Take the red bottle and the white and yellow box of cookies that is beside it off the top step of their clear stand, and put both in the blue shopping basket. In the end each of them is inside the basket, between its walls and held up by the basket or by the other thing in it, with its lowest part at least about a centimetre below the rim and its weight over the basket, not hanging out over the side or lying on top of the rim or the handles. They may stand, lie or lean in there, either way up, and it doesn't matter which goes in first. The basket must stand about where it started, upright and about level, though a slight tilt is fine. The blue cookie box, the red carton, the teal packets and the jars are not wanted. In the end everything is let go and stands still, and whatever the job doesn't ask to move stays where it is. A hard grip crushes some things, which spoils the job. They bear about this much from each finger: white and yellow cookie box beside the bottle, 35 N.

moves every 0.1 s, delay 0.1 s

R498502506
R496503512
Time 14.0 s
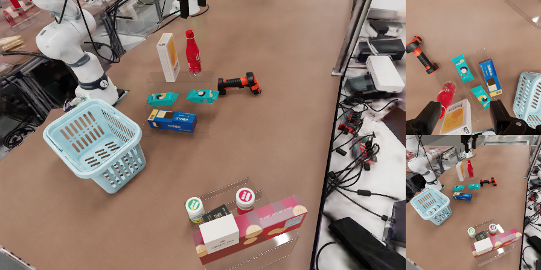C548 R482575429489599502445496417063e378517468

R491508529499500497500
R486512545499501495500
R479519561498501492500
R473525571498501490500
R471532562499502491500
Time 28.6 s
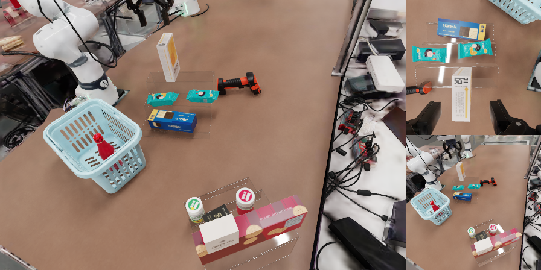C548 R447595462499600499401500513063e332521499

R510521502502503499500
R508516499
R506511499
R506509499
R505508499
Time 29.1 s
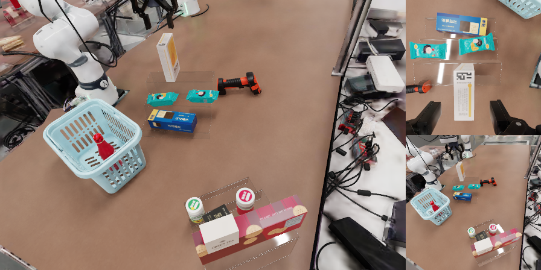C548 R448598463499600500401499514063e334520499

R505508499
R504507499
R503505499
R502502499
hold
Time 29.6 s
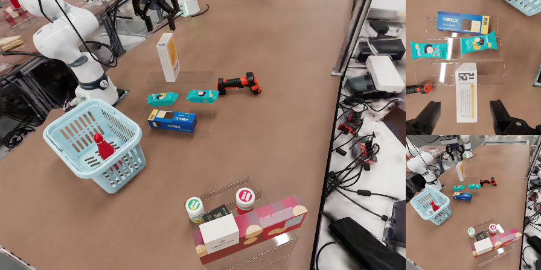C548 R449600463500600500401500516063e334520498

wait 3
R500505500
R500510500
R500524500
R499536501499501501500
R499538501
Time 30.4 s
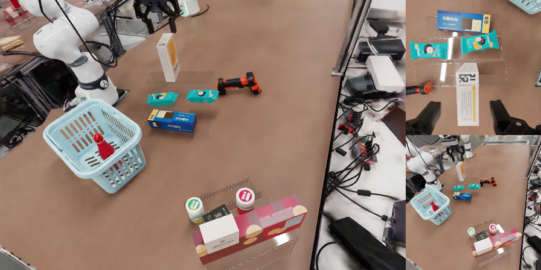C548 R450605463501600501401501516063e335520498

R498535501
R499525501
R499518501
R499510501500500500470
R499505501500500500470
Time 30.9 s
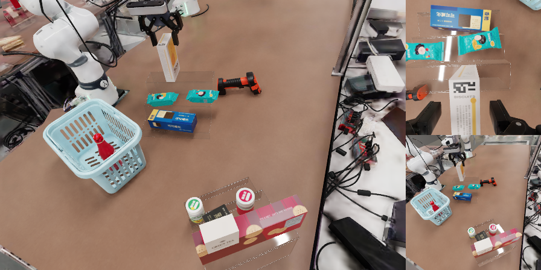C548 R449615463500600501401500517061e337519497

R500502501499500500472
R500501501499500500479
R500501501499499500486
R499501501499499500493
R499501501
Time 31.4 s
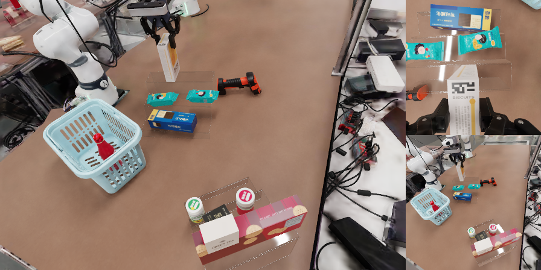C548 R449615463500600500402500517033e337519498

R498501500
R498501500
R498501499
R498501499
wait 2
R499496499
R499491499
R499482499
R500472499
R499470499
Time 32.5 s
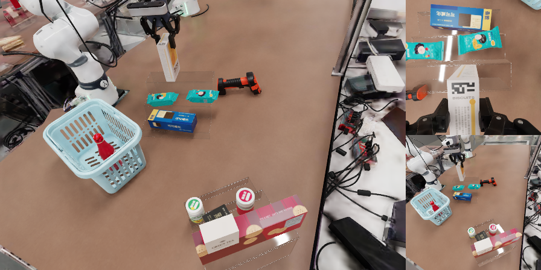C548 R449615463500600500401500517033e336520498

R499470499
R499477498
R498483497
R498487496
R498489496
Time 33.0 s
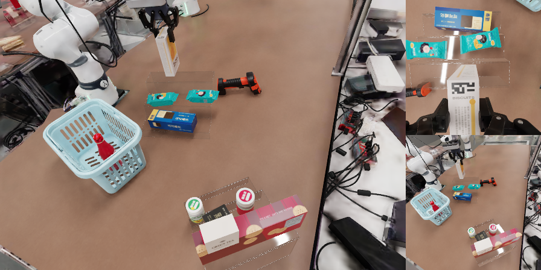C548 R449610464501600499401501516033e335520499

R498489496
R499489496
R499490496
R500493497
R500497498
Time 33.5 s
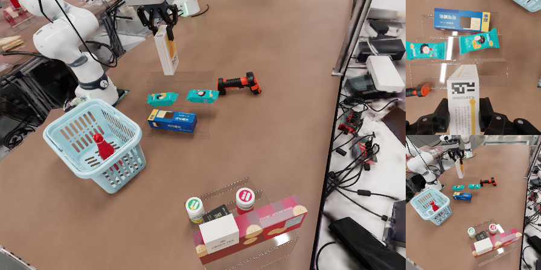C548 R449607463500600500401500517033e335520499

hold
hold
R501502500
R501502500
R501502500
hold
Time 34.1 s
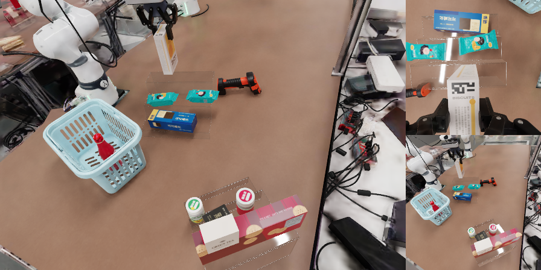C548 R449607463500600500401500517033e335520499

hold
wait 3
R497497496
R492495492
R478487479500501499500
R465481468500503500500
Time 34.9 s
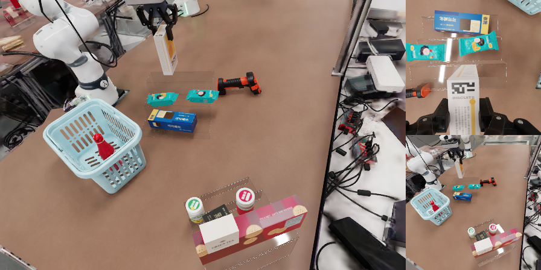C548 R448606461499600500401499517033e334521499

R449473456500506499500
R439470448500509499500
R432471445500512498500
R429474445500514498500
R428479445499516498500
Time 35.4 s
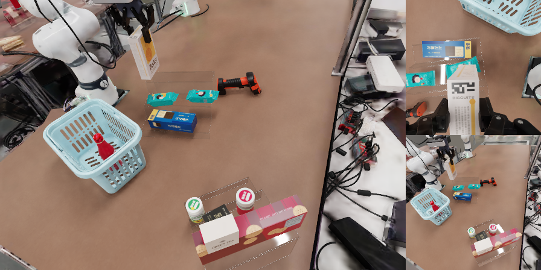C548 R431596442499600501404498527033e328524502

R429483446499517499500
R430487446499518499500
R432489446500518499500
R433492445500518499500
R434494445501517499500
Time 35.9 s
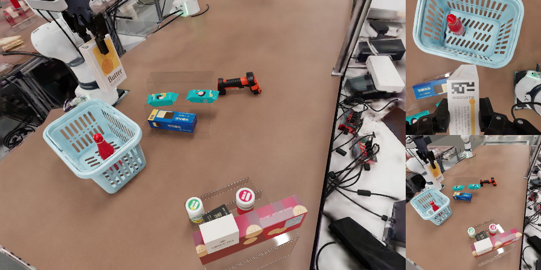C548 R404589418499600499413500549033e326527508

R438508447501516499500
R443522448501514500500
R457548456501511500500
R469568464501509500500
R484587479501505500500
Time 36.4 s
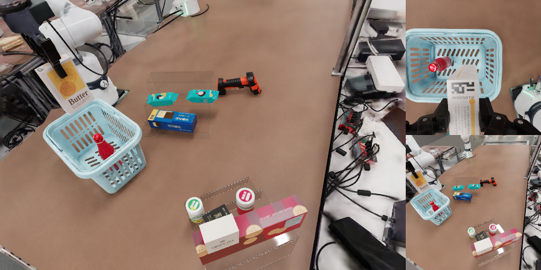C548 R378597396500600500425500567033e330525507

R493596490
R499598498
R502597503
R502587504
R502578504
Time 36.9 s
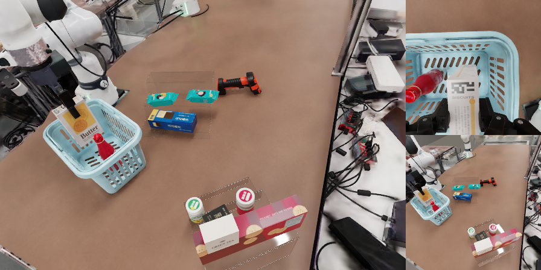C548 R376631393499600501427499568033e336520498

R501560503
R501546502
R501532501
R501523501
R501515502
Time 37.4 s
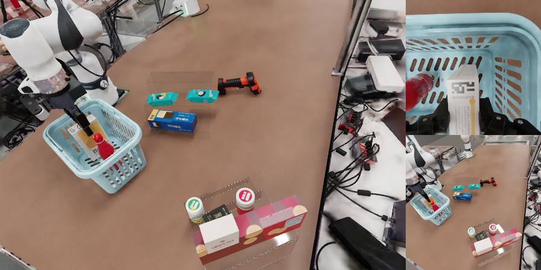C548 R376648393499600502427498568033e341516488

R501509502
R501505503
R501504503
R501503503
R502503503
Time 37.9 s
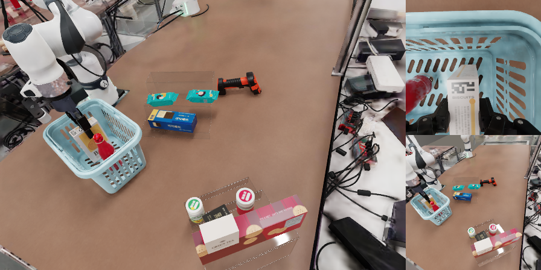C548 R376650393499600501427498568033e342516486

R501503504
R501502503
R501500502
R501498501
R501498501
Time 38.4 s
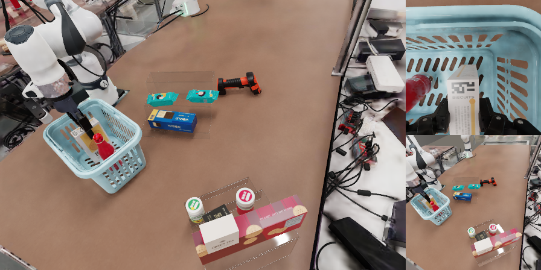C548 R377651394500600501427499568033e342516486

R500498501
hold
hold
hold
hold
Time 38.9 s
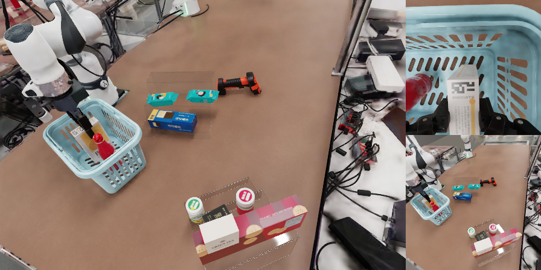C548 R377651394500600500427500568033e341516487

hold
hold
R500501500500500500524
R500501500500500500524
R500501500500500500522
R500501500500500500515
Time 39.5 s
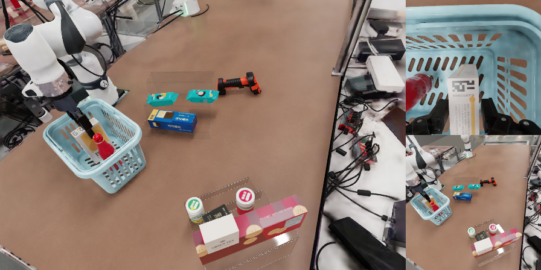C548 R377651394500600500427500568048e341516488

R500496500500500500509
R500491500
R500477500
R500464501
R500449500
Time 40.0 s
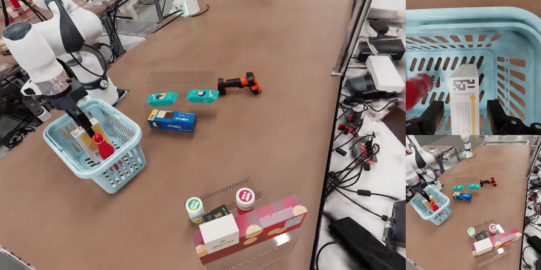C548 R376647394501600500427501568057e339517491

R501439500
R501441501
R502447502
R503462504
R504473504
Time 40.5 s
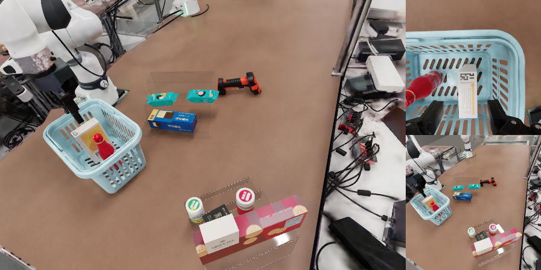C548 R375629393500600498426501568057e334521500

R505485504
R506492503
R506496503
R506497503
R506497503
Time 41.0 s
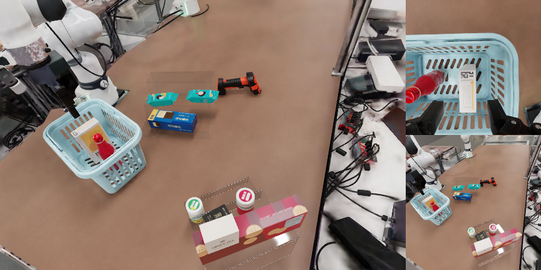C548 R375625393500600498426502567057e333522503

R506497503
R506497502
R504498500
R502500499
hold
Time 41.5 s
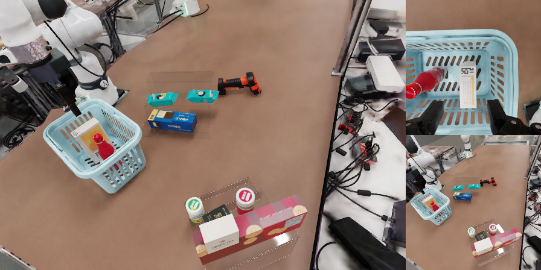C548 R377624394501600499426501568057e333522503

hold
hold
hold
hold
hold
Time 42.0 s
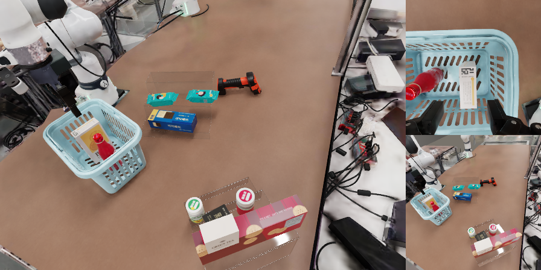C548 R377624394500600500427500568057e334521502

hold
hold
hold
hold
hold
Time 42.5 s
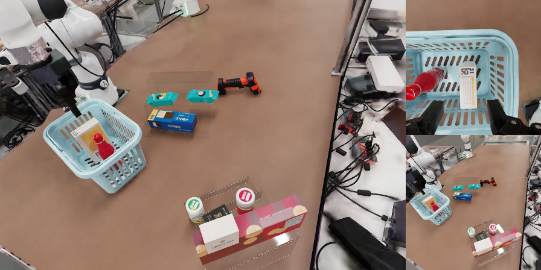C548 R377624394500600500427500568057e334521502

hold
hold
hold
hold
hold
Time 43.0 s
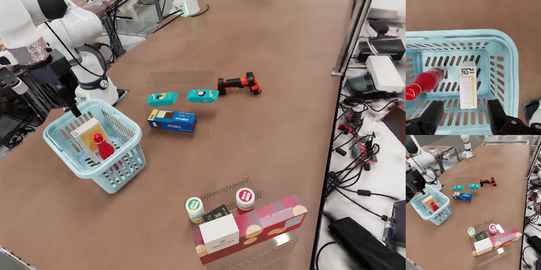C548 R377624394500600500427500568057e334521502

hold
hold
hold
hold
hold
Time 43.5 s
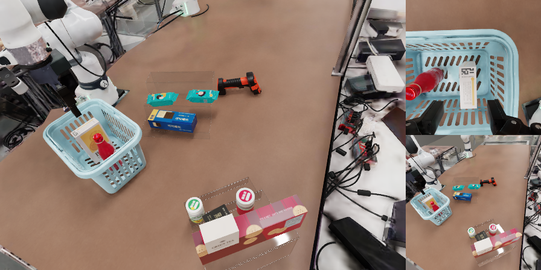C548 R377624394500600500427500568057e334521502

done
